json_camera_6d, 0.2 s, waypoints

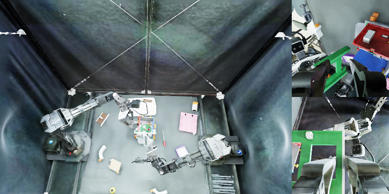R -9 208 996, -47 -84 27, -14 -23 -96, 15. L -83 167 1046, 47 81 37, 12 -47 87, 33. Camera 1254, 2 -44 -90
{"right": {"position": [-0.009, 0.208, 0.996], "rotation": [-0.871, 0.491, 0.012, -0.143, -0.231, -0.962], "gripper": 0.015}, "left": {"position": [-0.083, 0.167, 1.046], "rotation": [-0.877, 0.363, 0.316, 0.121, -0.469, 0.875], "gripper": 0.033}}

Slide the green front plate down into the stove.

{"right": {"position": [-0.006, 0.199, 1.001], "rotation": [-0.896, 0.425, -0.127, -0.044, -0.370, -0.928], "gripper": 0.000}, "left": {"position": [-0.132, 0.164, 1.073], "rotation": [-0.922, 0.348, 0.170, -0.067, -0.576, 0.815], "gripper": 0.035}}
